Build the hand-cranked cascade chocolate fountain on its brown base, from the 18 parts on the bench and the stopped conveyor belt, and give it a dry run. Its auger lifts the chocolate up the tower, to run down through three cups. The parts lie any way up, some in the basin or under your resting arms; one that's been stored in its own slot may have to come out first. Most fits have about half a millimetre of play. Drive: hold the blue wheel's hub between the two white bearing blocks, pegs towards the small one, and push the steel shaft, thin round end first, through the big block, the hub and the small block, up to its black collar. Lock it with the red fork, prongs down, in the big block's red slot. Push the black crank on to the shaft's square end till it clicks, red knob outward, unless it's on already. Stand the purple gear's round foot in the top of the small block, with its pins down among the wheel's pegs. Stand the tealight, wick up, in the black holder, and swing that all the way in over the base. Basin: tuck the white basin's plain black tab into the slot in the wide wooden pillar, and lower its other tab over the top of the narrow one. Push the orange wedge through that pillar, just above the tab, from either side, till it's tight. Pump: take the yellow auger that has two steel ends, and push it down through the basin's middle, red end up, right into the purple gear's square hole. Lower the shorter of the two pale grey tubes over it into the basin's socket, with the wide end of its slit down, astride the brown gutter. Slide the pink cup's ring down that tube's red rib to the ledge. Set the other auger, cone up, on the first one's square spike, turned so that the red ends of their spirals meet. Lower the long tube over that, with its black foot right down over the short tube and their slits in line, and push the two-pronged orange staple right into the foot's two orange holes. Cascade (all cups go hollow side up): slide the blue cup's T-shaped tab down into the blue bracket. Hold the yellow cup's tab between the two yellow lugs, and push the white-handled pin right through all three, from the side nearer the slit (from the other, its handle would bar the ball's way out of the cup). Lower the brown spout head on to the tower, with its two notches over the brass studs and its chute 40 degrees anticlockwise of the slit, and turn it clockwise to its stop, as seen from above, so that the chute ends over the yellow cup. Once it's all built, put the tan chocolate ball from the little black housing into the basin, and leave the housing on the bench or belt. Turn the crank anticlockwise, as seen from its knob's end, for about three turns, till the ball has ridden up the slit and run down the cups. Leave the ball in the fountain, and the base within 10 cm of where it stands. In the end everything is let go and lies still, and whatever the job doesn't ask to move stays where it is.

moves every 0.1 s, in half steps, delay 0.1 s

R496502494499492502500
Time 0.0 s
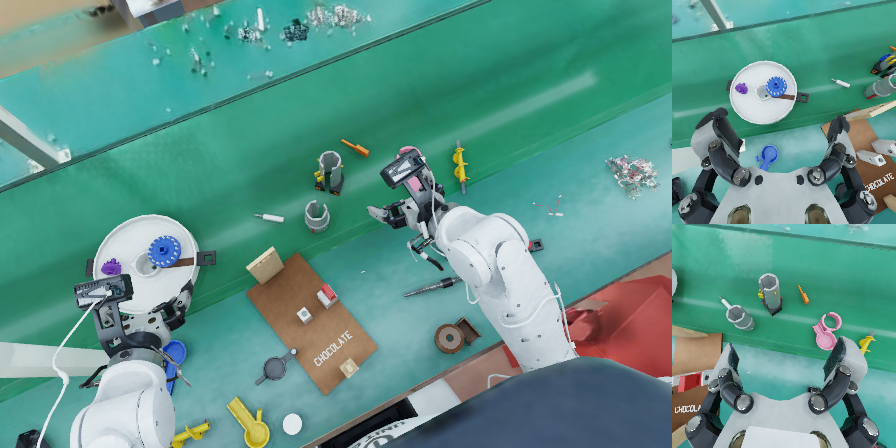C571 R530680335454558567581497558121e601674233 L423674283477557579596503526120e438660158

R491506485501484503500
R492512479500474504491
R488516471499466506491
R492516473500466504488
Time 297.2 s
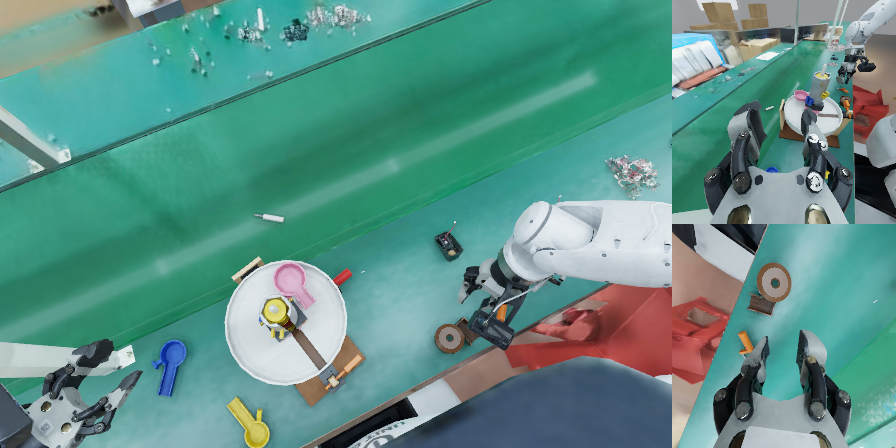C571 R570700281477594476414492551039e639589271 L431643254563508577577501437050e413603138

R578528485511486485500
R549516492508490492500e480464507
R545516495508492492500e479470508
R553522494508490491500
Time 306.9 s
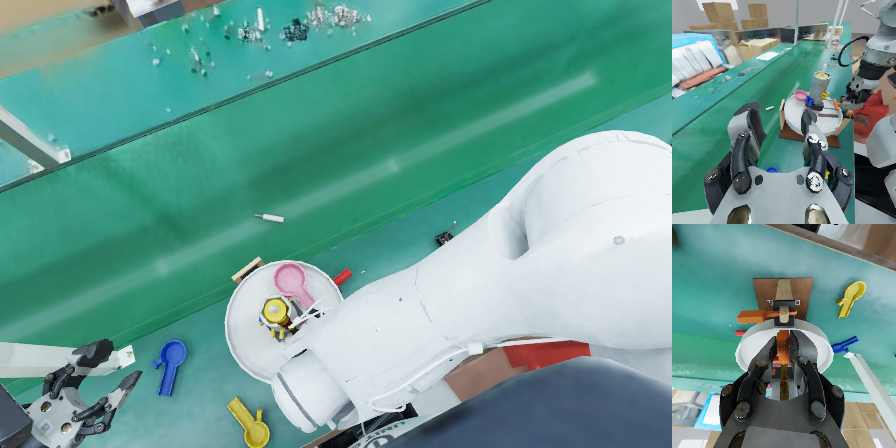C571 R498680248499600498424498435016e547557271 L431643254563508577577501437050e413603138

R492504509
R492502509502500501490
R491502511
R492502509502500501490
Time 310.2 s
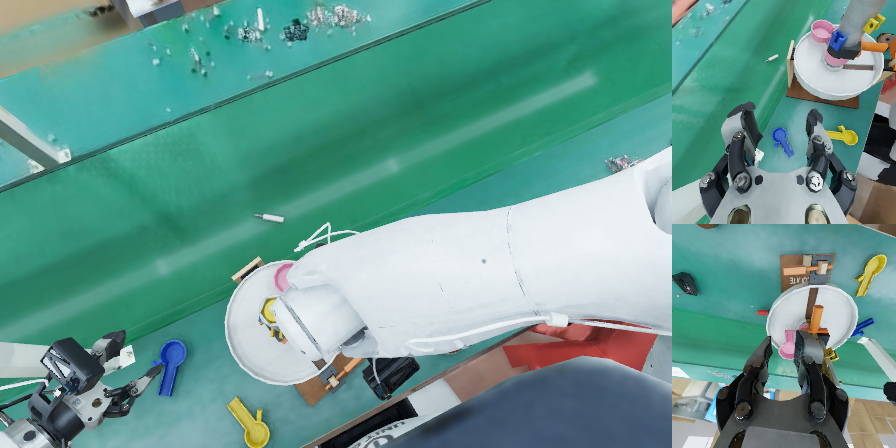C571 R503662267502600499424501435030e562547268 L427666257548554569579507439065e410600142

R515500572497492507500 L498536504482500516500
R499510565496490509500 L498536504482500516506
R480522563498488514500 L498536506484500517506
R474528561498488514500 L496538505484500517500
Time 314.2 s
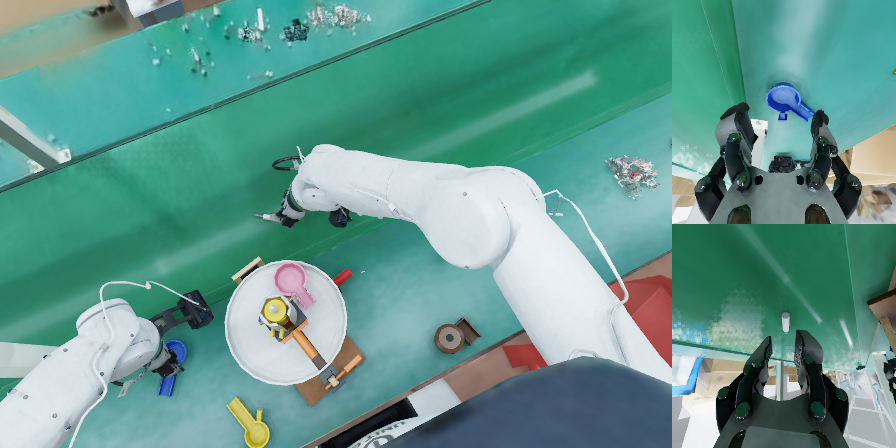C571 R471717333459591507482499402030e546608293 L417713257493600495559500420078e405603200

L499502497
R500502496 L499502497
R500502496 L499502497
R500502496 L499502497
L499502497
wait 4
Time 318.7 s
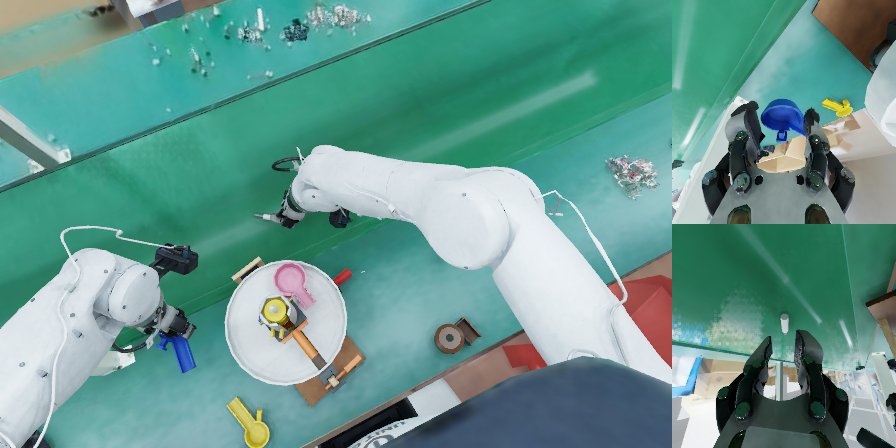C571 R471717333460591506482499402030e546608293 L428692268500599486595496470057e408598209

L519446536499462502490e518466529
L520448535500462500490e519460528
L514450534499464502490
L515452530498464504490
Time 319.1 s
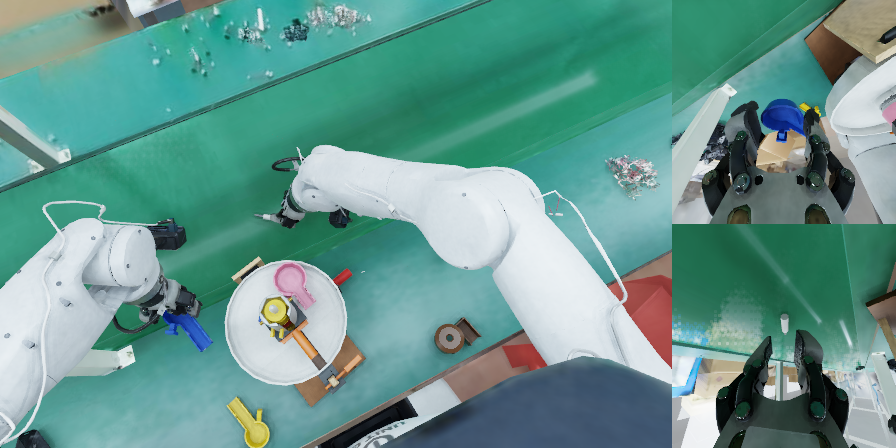C571 R471717333460591506482499402030e546608293 L433682274504599485600495498057e411593214

L520452530499462502490
L522454529501462503490
L521456526501462503490e517464516
L526458522499464502490e518460514
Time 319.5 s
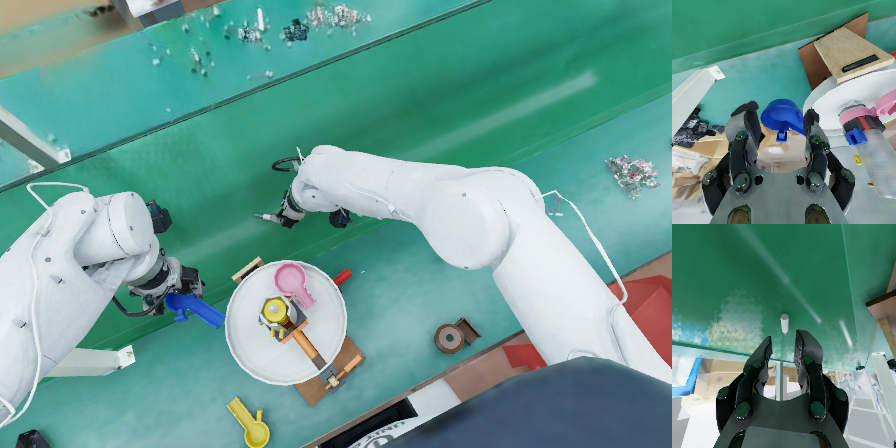C571 R471717333460591506482499402030e546608293 L438673279508599485596497527057e413590217

L516460520499464506490
L519464517500462504490
L522466514500462504490
L526468511502464505490e510470502
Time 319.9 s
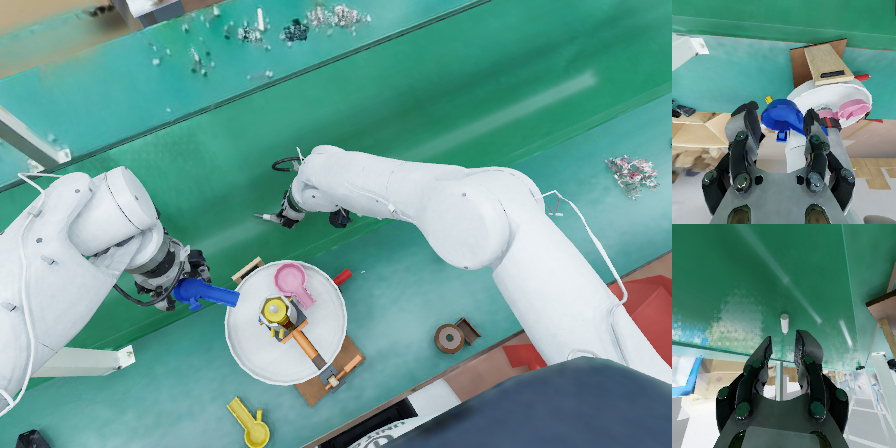C571 R471717333460591506482499402030e546608293 L443667282509599486585500553057e417584219

L527472507502464505490e530428506
L522476499501464509490
L511478494501464513490
L512482488500462515490
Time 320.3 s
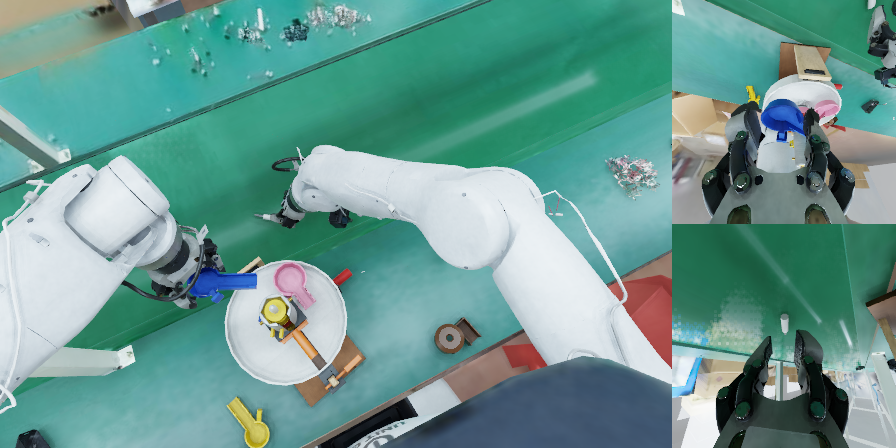C571 R471717333460591506482499402030e546608293 L451662284512599489568500573057e423572221

L512488481499462517490e577412502
L515494476499464517490e570428499
L515496474502466516490
L518498473500466515490
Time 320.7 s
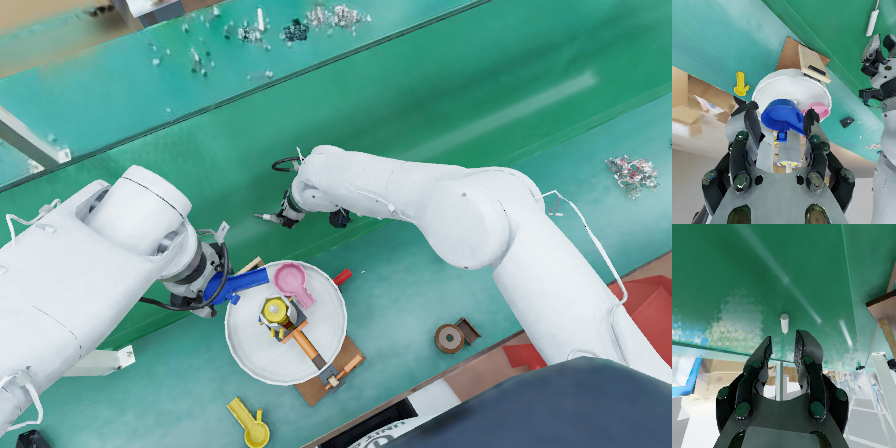C571 R471717333460591506482499402030e546608293 L456661280506599491544505590057e438556222

L525498472501466513490e590446499
L522502474501468513490e605448503
L507502479500472515490
L504504484500480511490
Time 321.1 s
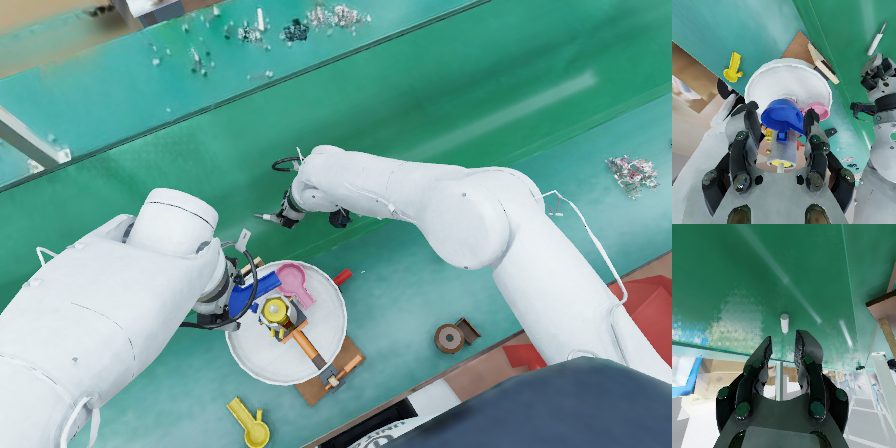C571 R471717333460591506482499402030e546608293 L462662275501600491520508598057e452547222

L503508493501490507490
L499512497e538496507
L498512499501498503490e534498508
L496512498
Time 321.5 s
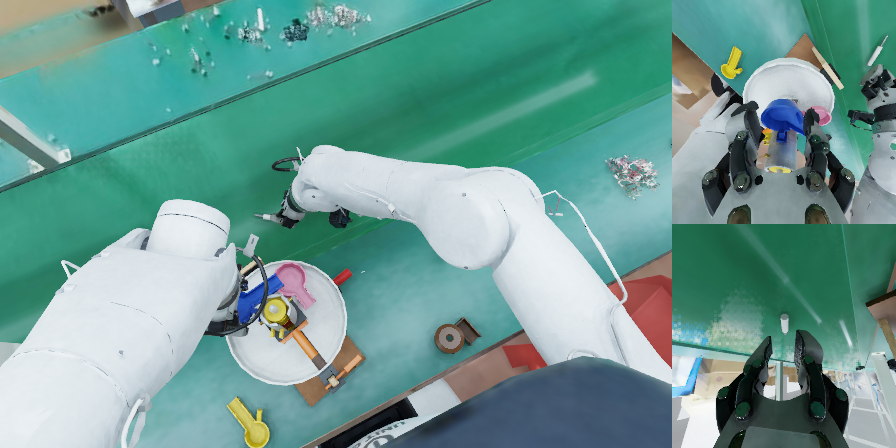C571 R471717333460591506482499402030e546608293 L464664273498600491512509599057e461545223

L498512499502496501490
L499514497
L499508497
Le512500503
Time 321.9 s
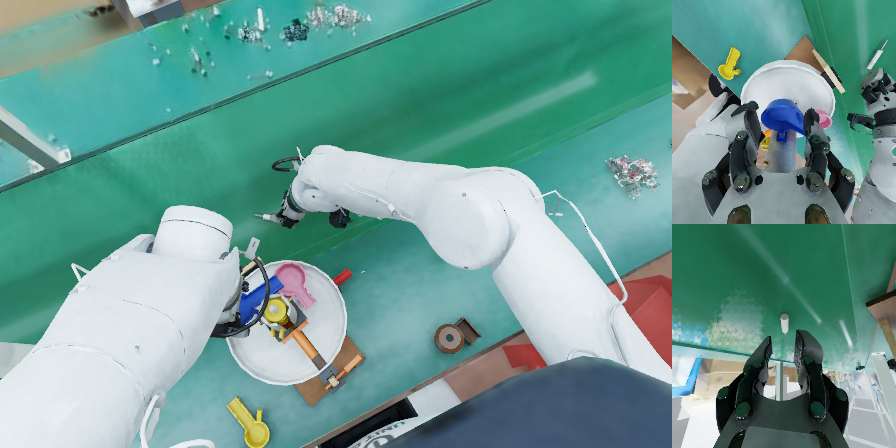C571 R471717333460591506482499402030e546608293 L464667273498600492511508599057e463546224

Le510500502
hold
hold
hold
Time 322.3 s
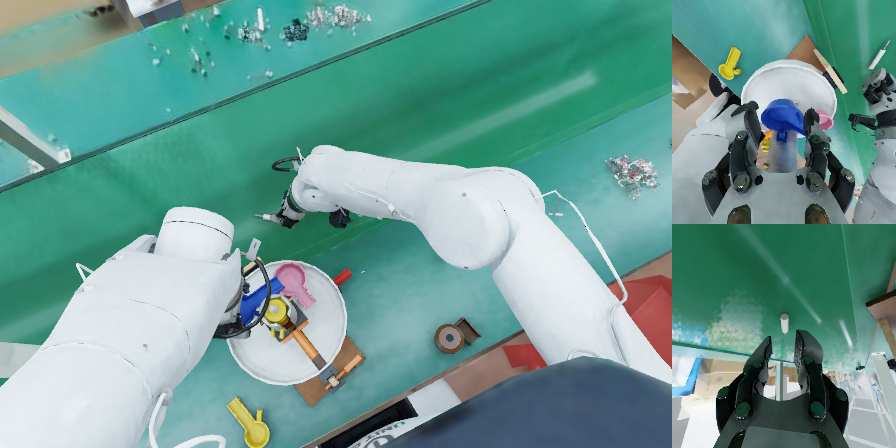C571 R471717333460591506482499402030e546608293 L464667273498600492511508599057e464546224

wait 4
L498506499500498500490
L496512500503496499490
L496512498
L500512496
L501514498
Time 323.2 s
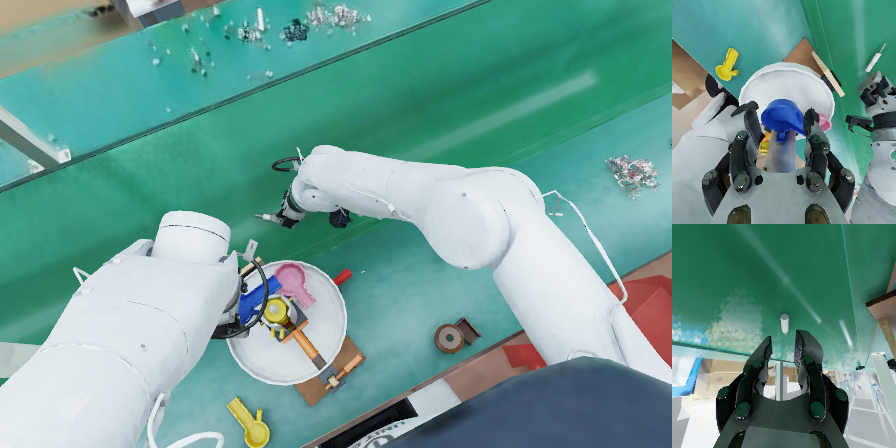C571 R471717333460591506482499402030e546608293 L463668273498600493509507599057e464546225

L501516498
L501514498
L501514498
L500516500
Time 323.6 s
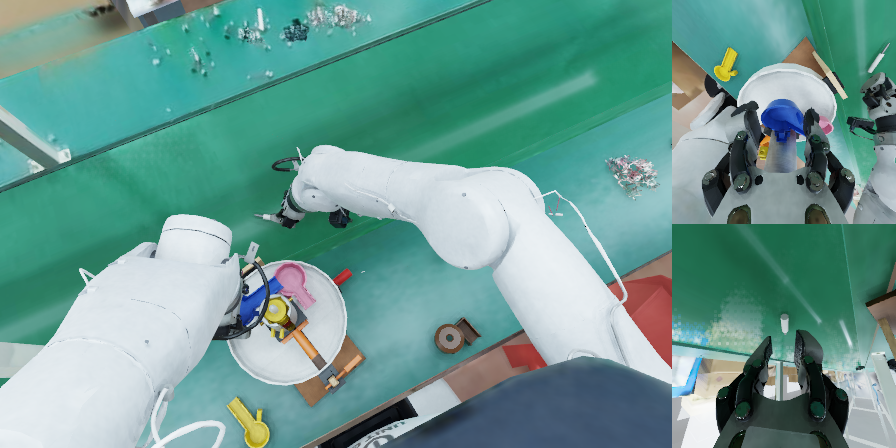C571 R471717333460591506482499402030e546608293 L463671273499600493509507599057e464547226

L500516500e484510506
L501514498e482510506
L503516499
L503514499
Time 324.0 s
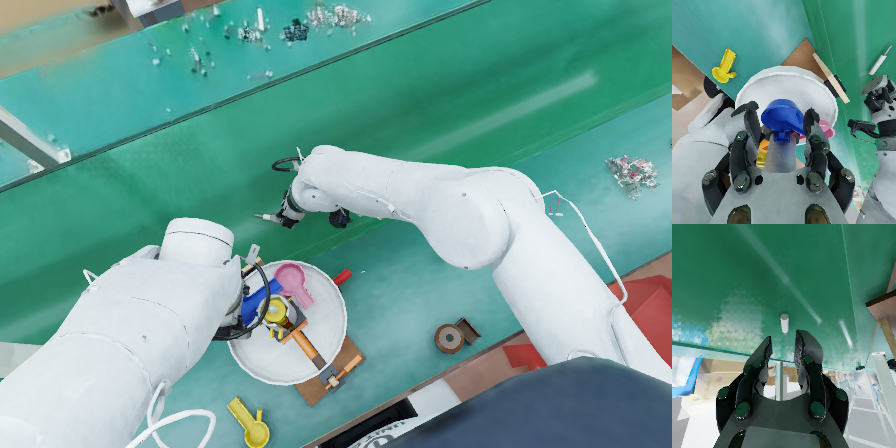C571 R471717333460591506482499402030e546608293 L463673273498600493509507599057e462549227

L503508499
L503506499
L503504499
L503504499
L501504498
L501504498
L503504499
L503504499
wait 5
L501502498501500498516
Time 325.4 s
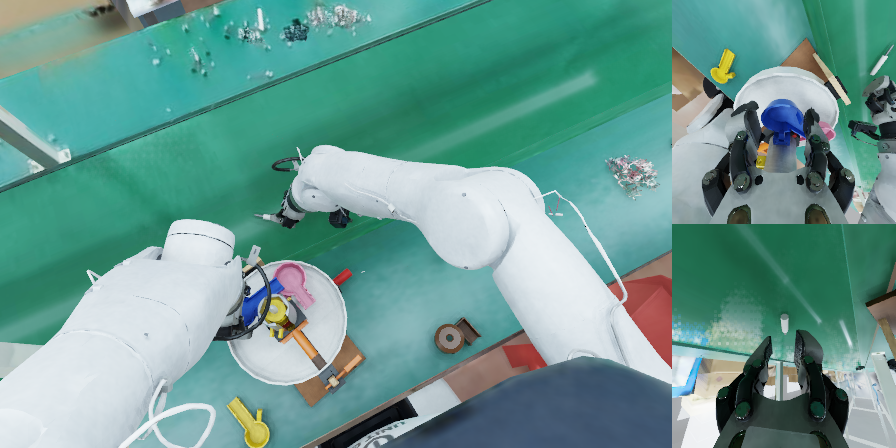C571 R471717333460591506482499402030e546608293 L463674273498600493509507599057e461550228

L501502498501500498516
L503502499498500499513
hold
hold
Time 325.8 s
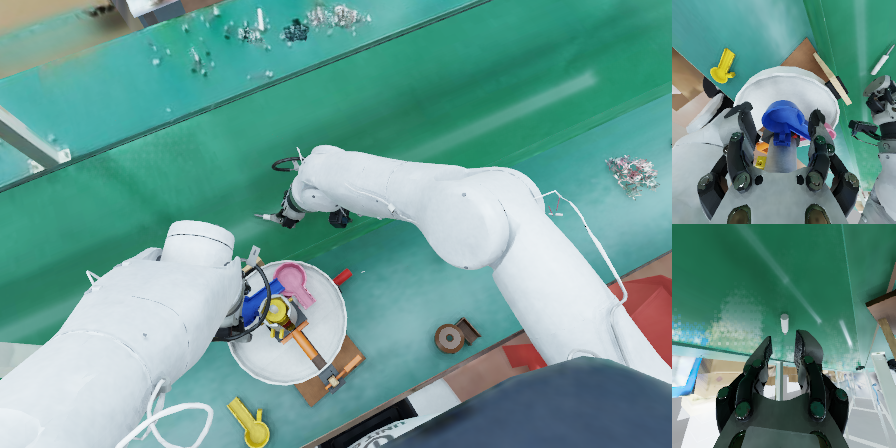C571 R471717333460591506482499402030e546608293 L463675273499600493509507599070e461550228

hold
hold
L501476503
L500450504
L494442482504508495485
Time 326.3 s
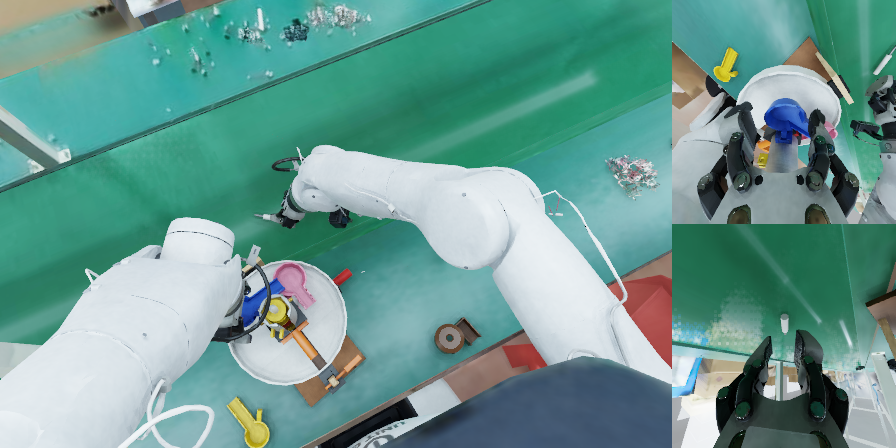C571 R471717333460591506482499402030e546608293 L463671273499600492508508599070e460548225

L489448454504518491485
L489480434500520489464
L490506433501520487471
L491518429501520487482
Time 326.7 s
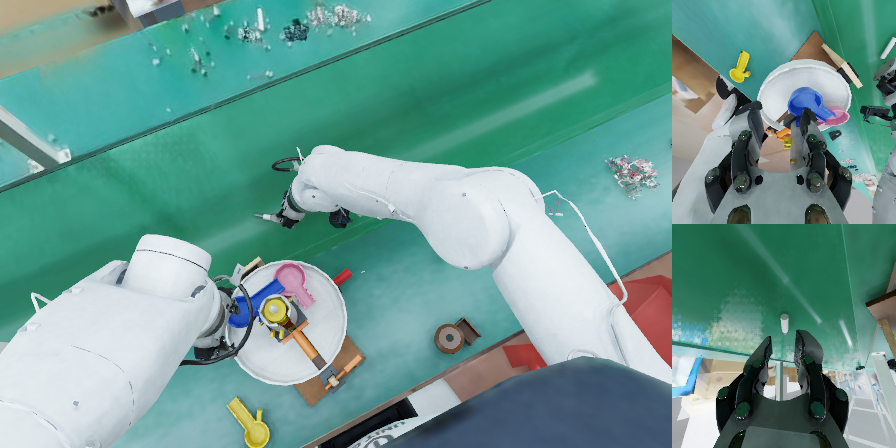C571 R471717333460591506482499402030e546608293 L461665263503600493521506597041e454543217

L492512451501512492500e478494475
L495520456503512493488e479498482
L491534450506518492489
L494542437505520489493
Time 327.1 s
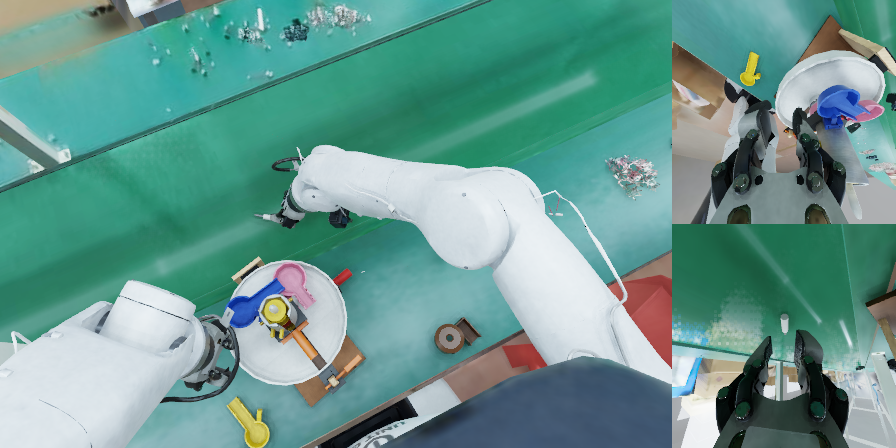C571 R471717333460591506482499402030e546608293 L459669253509600495534502594024e446542211

L497528455501512492500
L500530459503512493500
L497542455508520492500
L498550438507520490500
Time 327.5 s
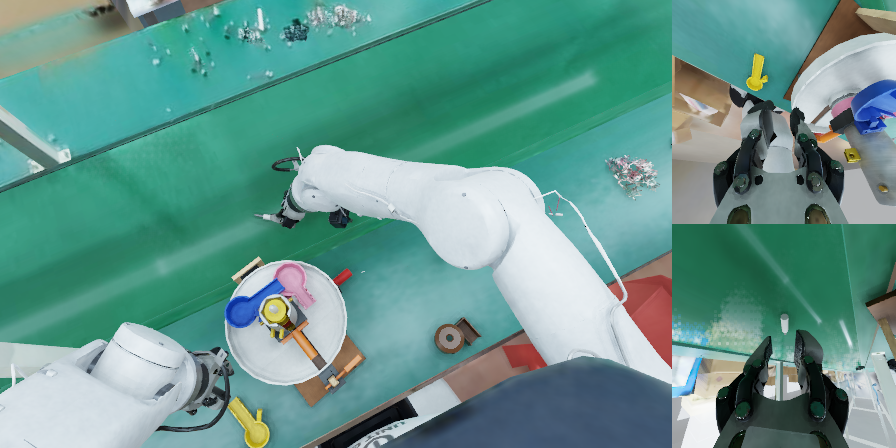C571 R471717333460591506482499402030e546608293 L458676244514599498546496589020e439545209

L499532461503510493500e465520491
L499534461503510493500
L498546458508520492500
L499554441507520490500
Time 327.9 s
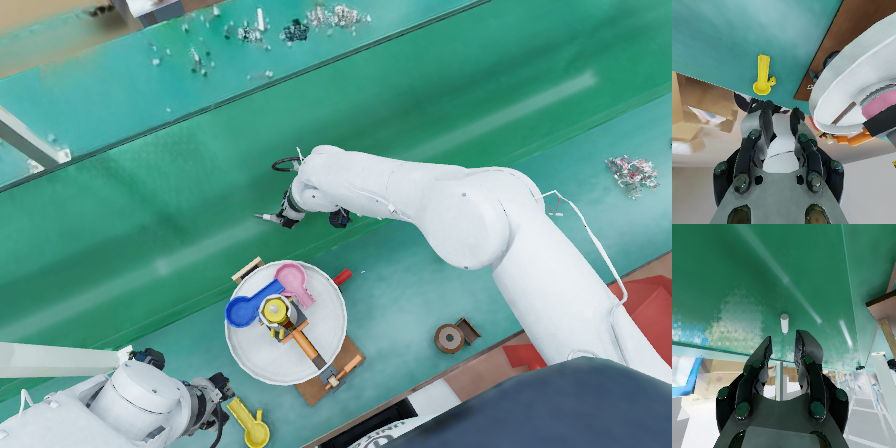C571 R471717333460591506482499402030e546608293 L457684236519598501556489582020e432549208

L499534461503510493500
L499534461503510493500
L500546459509518493500
L498556443508518491500
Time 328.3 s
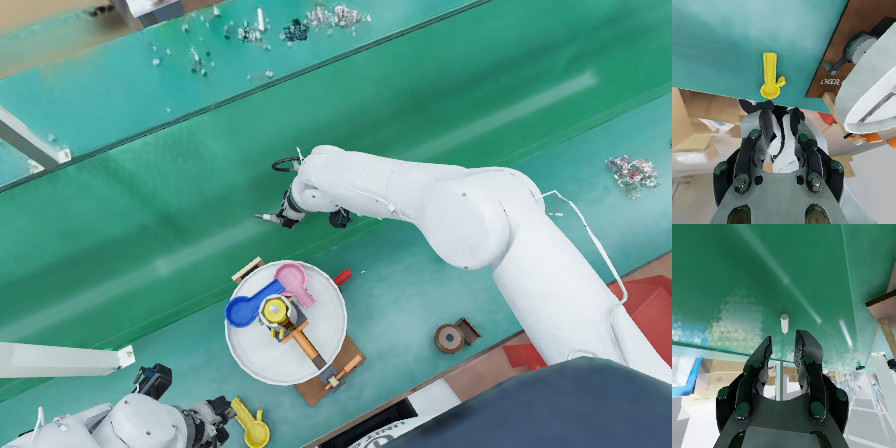C571 R471717333460591506482499402030e546608293 L457693228524597504565481574020e426555210

L502536460503512493500e470536500
L500536463502510494500e471538501
L500542470507514494500
L501542461503510493500
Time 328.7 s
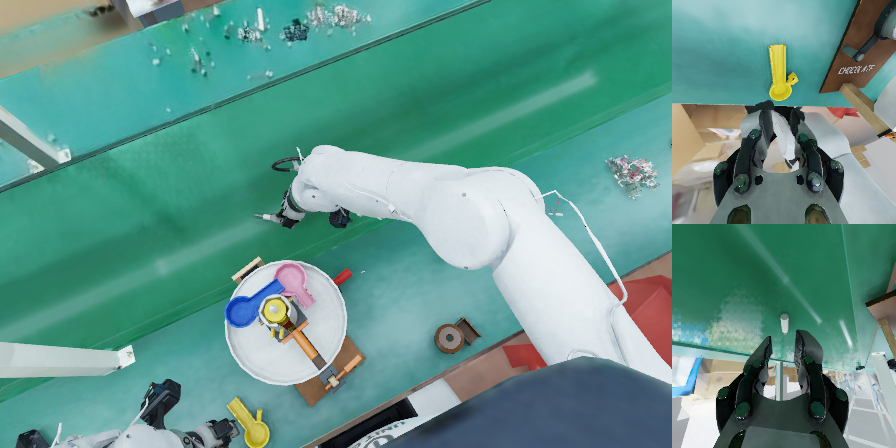C571 R471717333460591506482499402030e546608293 L457702219530595505573474563020e420564212

L500534470502508494500
L499526478503508497500
L501524487
L505522493
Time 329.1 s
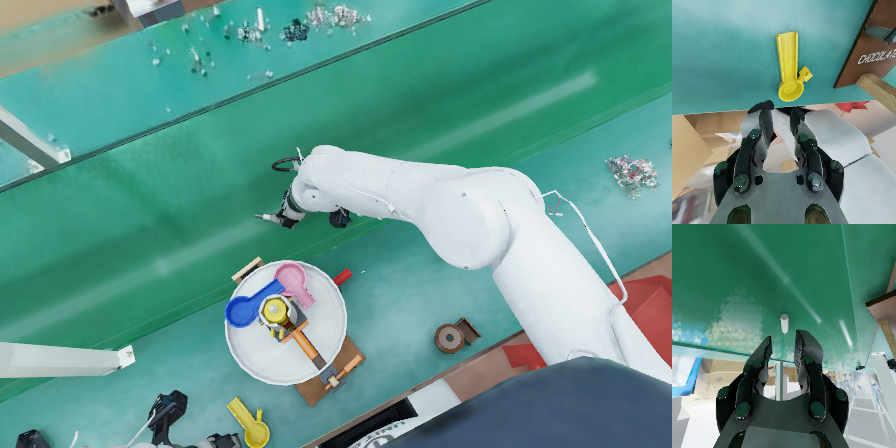C571 R471717333460591506482499402030e546608293 L456708215532595506575471559020e417571213

L507518499
L507514499501502498500
L504514500
L504514500
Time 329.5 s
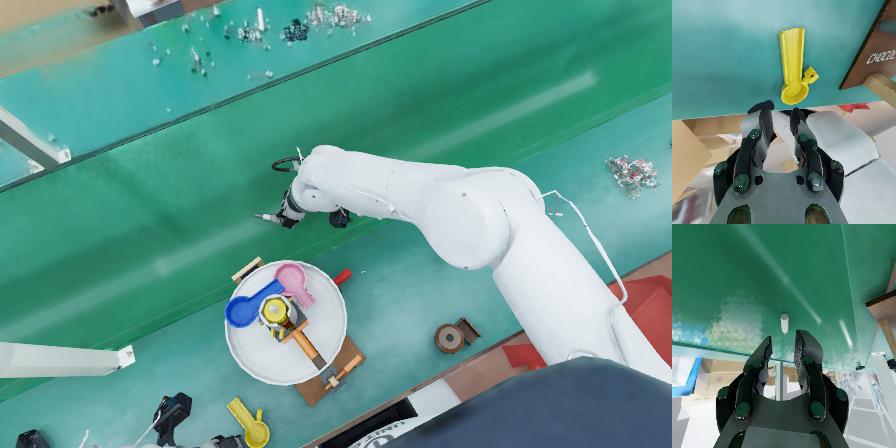C571 R471717333460591506482499402030e546608293 L457711214533594505576471559020e416575215

L504514500e489518495
L504510500e490514493
L504504502
hold
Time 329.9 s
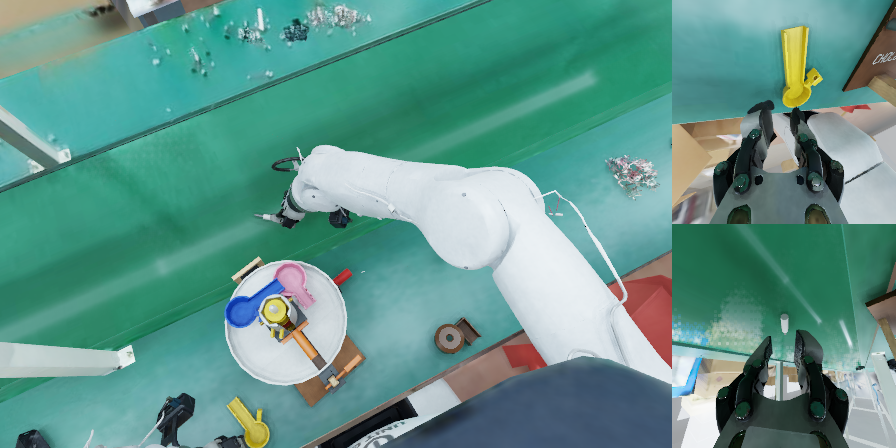C571 R471717333460591506482499402030e546608293 L458713214533594505575470559020e415578215

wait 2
R498514499 L505514504
R496526498 L508526506
R495530496 L508526506
R498518499 L506516502
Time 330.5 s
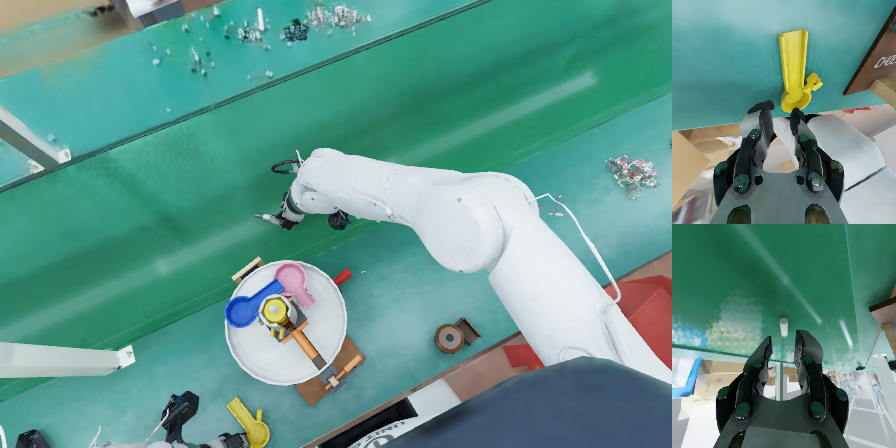C571 R471721332459591506482499402030e545611292 L459717215533594506575470558020e415581216

R497514501 L506512502
R497514503 L504514502
R497516501 L504514502
R497516501 L504514502
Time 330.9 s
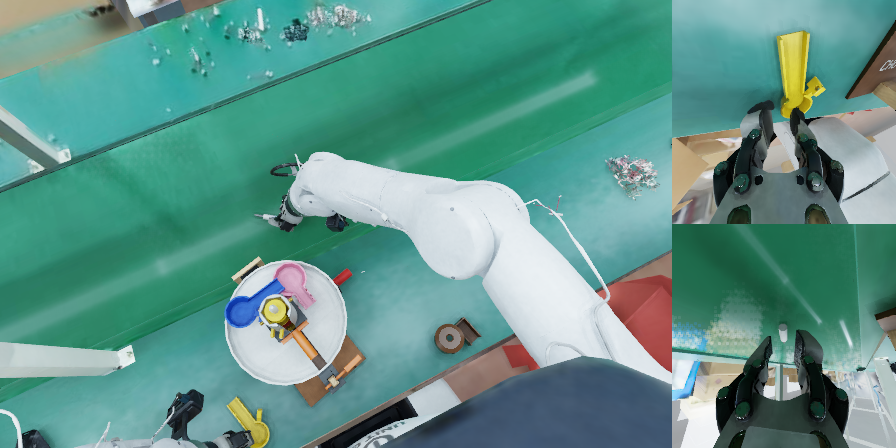C571 R470723333459591506482499402030e545615291 L460719215533594506575470558020e415584217

R497516501 L506514501
R497516501 L504514500
R500510500 L502510501
R502504501501500498470 L501504503500500500480
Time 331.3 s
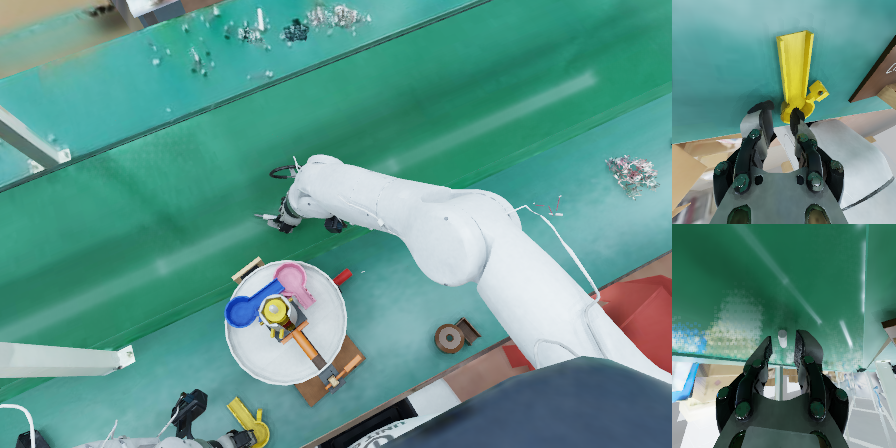C571 R469726333459591506482499402030e544618290 L461722215533594506575470558020e415587218

R502502501501500498470 L501502503501500498480
R501500503500500500482 L500500500500500500490
R501500503500500500491
R501500503500500500491
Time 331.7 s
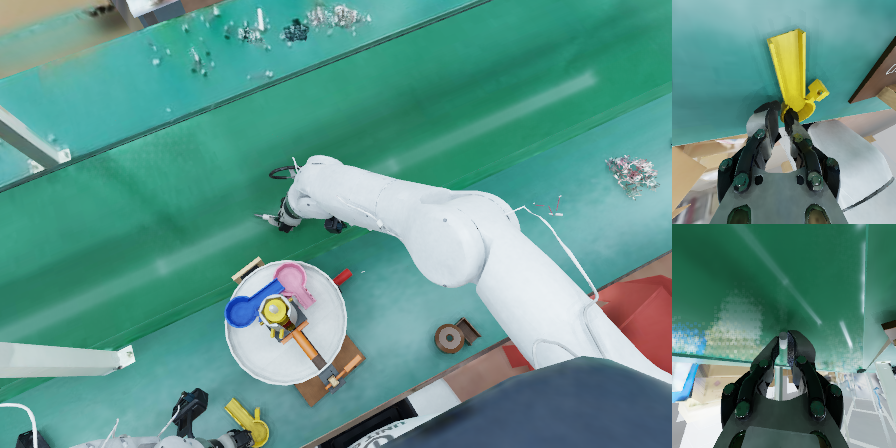C571 R469726333460591506482499402010e543618289 L461722215534594506575469558004e415588218

R502502501500500500491
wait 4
R502476501 L500480500
R502450501 L500458500
R518420488492498503491 L503426508501498494496
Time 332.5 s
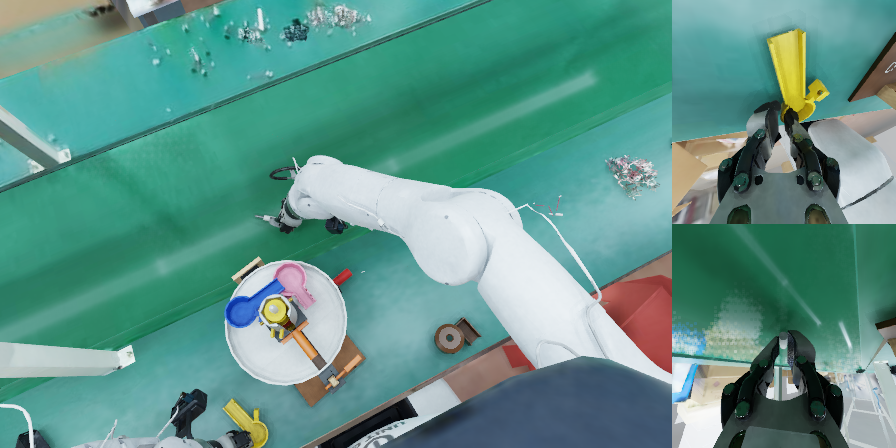C571 R470724332460592506483498402010e545615290 L461720215533594505576470558004e415584217

R536404472483498508491 L505408515501498487496
R556408456476498510491 L503398529501496483496
R563416444471498512491 L505396535500494478496e501414420
R570422438467498512491 L506398542502494479496e506426420
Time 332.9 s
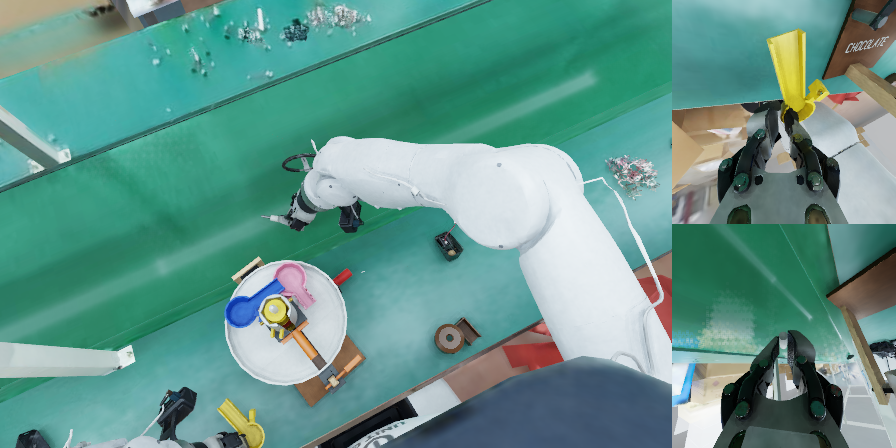C571 R478708324456589492485484402010e555597296 L462702217542590504571464560004e417568209

R571424441467498512491 L509398545502494481496
R568424442469498511491 L515402552501502487496
R569426440469498511491e600462505 L521406559501508494496
R568426438469498511491e602470500 L527414564498514504496
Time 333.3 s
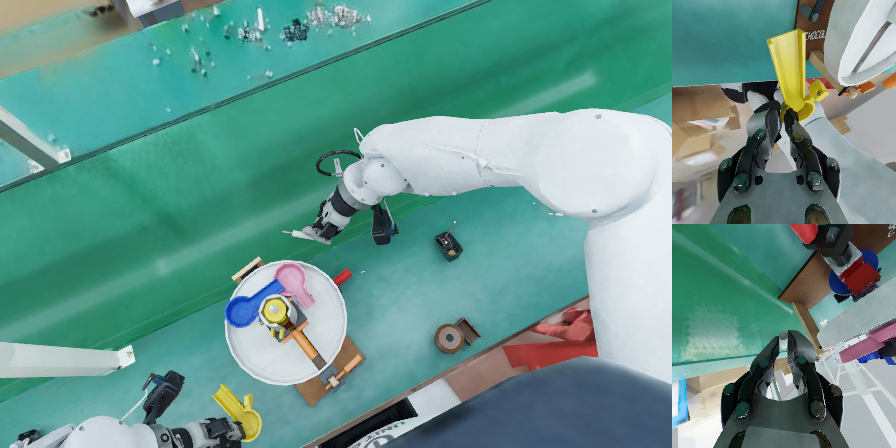C571 R493693311450581471489461409010e572585299 L465682225553585503565457562004e420555198

R563424433469498513491 L529420569498518510496e546456500
R555422428467496512491 L535426571499524513496e547464513
R553426427466496509491 L539430573499524513496
R534438434472498505491 L527464553501516509496
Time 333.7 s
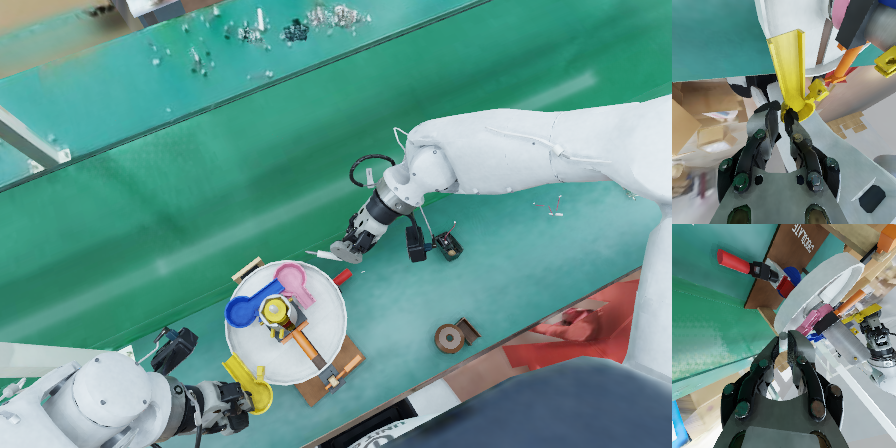C571 R505678296445568451496439421010e590581298 L471666238547588493575464556004e429547199

R519450441477498503491e554504490 L514494534502508505496
R512454440479496504491e551512493 L507510518498504504496
R506466461485498505491 L507508514
R491474459487498501491 L504504506
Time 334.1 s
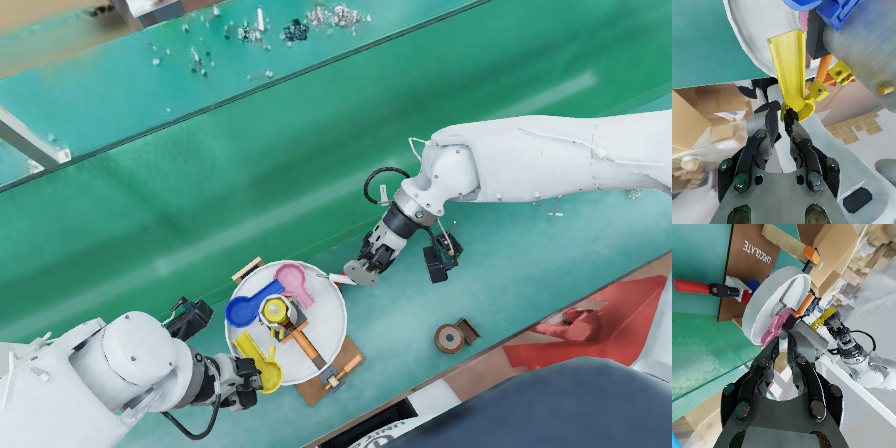C571 R510669284445557439498426432010e599580296 L474664244543590491580468551004e434545204

R479470448483498499491
R476468433482494497491e497504503
R486478457490496498491e503510503
R480482461489496500491
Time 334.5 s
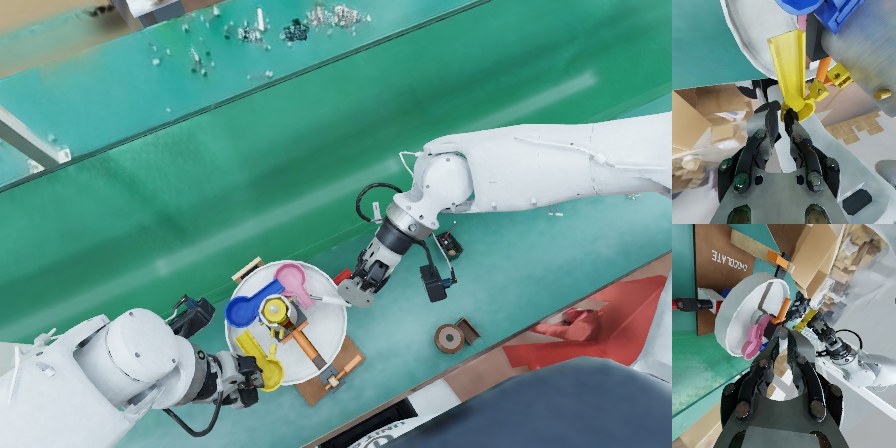C571 R507663274447551432498420441010e598580296 L474664244542590490580468551004e435545205

R474484459488498497491
R473486456490496498491
R480490465492496499491
R484492471493498497491
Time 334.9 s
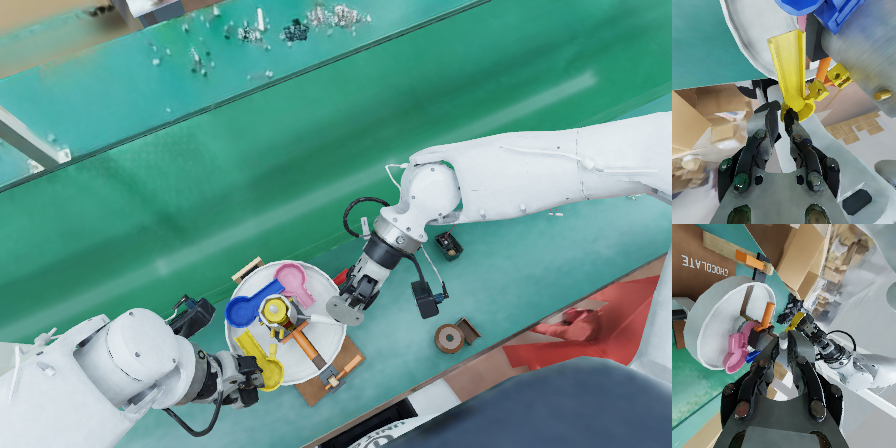C571 R502660266449547428498415447010e596581297 L474664244543590490580468551004e435545205

R489494480
R491500485496498498491
R489506489
R489508491
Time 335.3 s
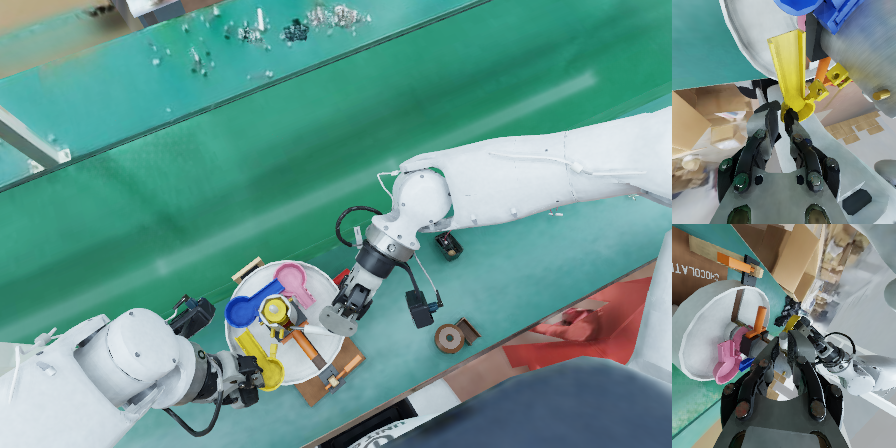C571 R500660262450545426497414450010e593581297 L474664245543590490580468551004e435545205

R491506492497498501491e493514506
R491508492e493516506
R491508492498500499491
R493504495
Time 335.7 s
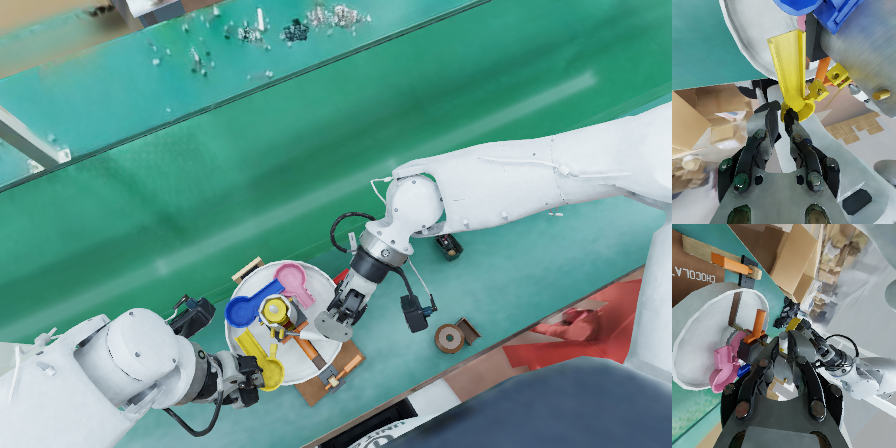C571 R499662261451544425498413451010e591583298 L474664245543590490580468551004e435545205

R496500498
hold
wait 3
L502500505
L504502510500502500496
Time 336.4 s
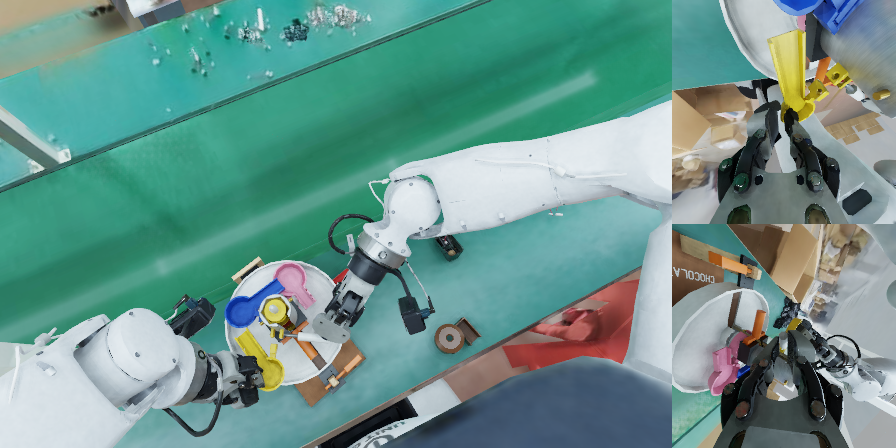C571 R498662260451544425497413451010e590583299 L474664245543590491580467551004e435546206

L502502510
L501502507
L502500510
L502500510
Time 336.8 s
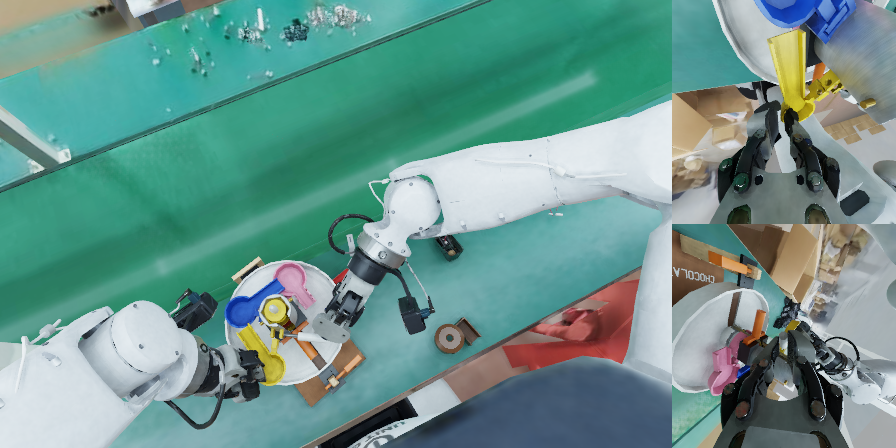C571 R498662260451544425497413451010e590583299 L475665247543590490580467550004e435546207

L500500511
L500502511
L501502513
L502500510
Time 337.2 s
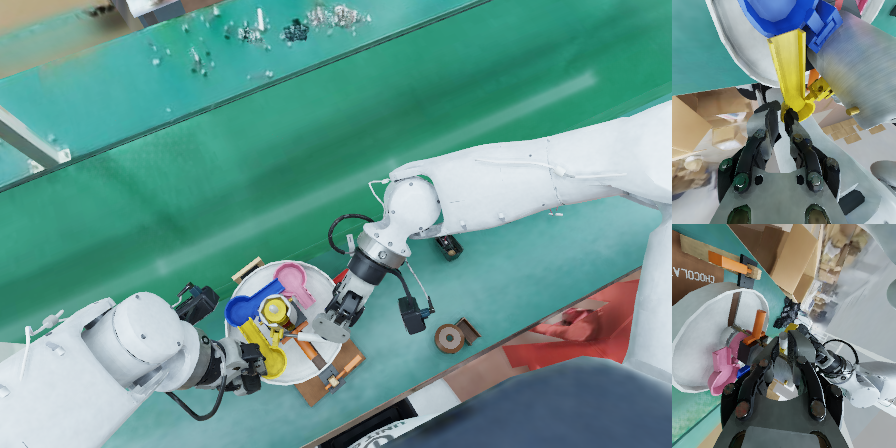C571 R498662260451544425497413451010e590583299 L475665249543590490580467550004e435547209

L500500504
hold
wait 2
R500502500498498499491
R499504502
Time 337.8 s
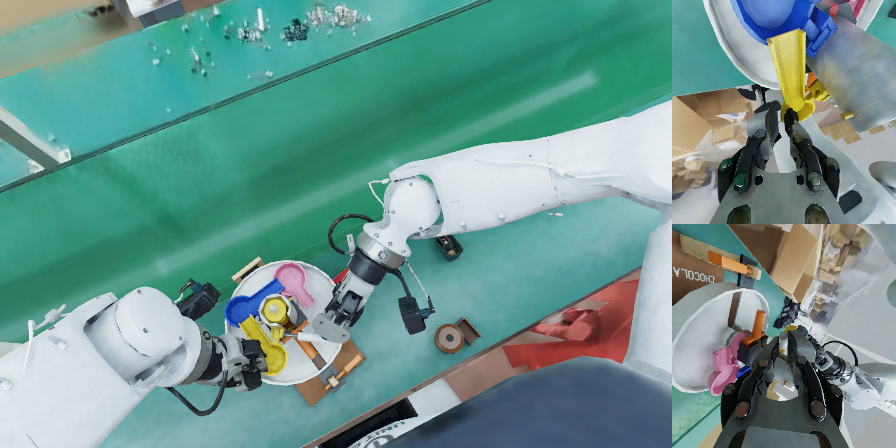C571 R498662260451544425497413451010e590584299 L475665250543590490580467550004e436547209

R499504502499496502491
R497504501
R495504502
R493502501
